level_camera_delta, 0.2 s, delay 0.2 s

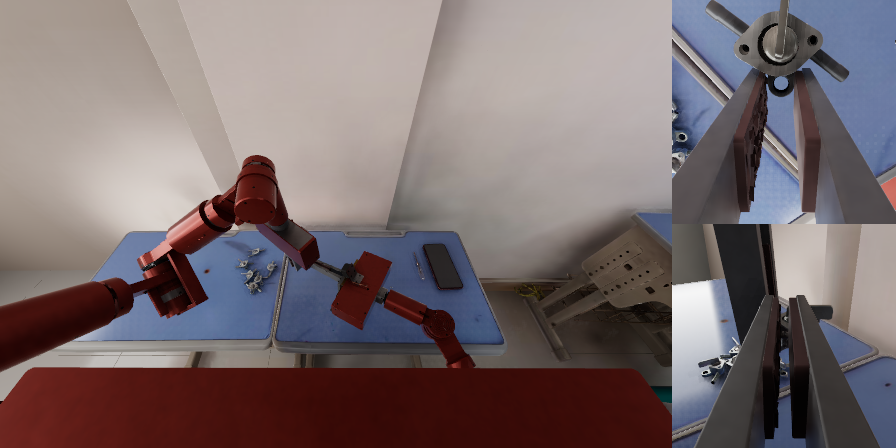R -51 494 308, -86 7 50, 50 2 87, 3. L -104 513 321, 6 100 6, 76 0 -66, 11. Base. Head 0 48. Camera 637, 0 74 67, 100 0 0

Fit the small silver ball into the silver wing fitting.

R486493510501500500497 L500500500500500500489 B500500500 E500499
